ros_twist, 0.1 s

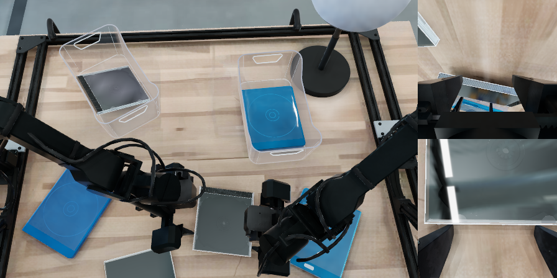R -175 -117 12, 7 44 -89, 99 -14 0, 69. L -140 31 19, -17 -58 -80, 98 -4 -19, 69. Camera -309 -14 808, 41 -1 -91, -4 -100 -1

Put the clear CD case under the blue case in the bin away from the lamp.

right_twist: {linear: {x: -0.003, y: -0.005, z: -0.001}, angular: {x: 0.00, y: 0.00, z: 0.00}}
right_gripper: {position: 0.070}
left_twist: {linear: {x: -0.005, y: -0.025, z: 0.015}, angular: {x: -0.19, y: 0.84, z: -0.69}}
left_gripper: {position: 0.070}
